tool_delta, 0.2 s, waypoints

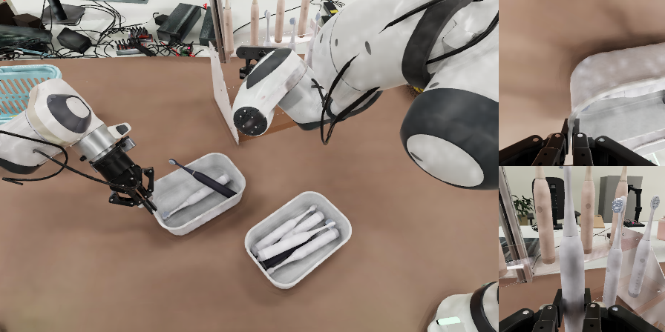R 50 564 769, 14 32 94, 99 -4 -13, 24. L -245 705 392, 53 74 -41, 79 -26 55, 7. Camera 769, 0 80 59, 100 0 0

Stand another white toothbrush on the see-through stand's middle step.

R505491529501509502476 L500500500501500500493
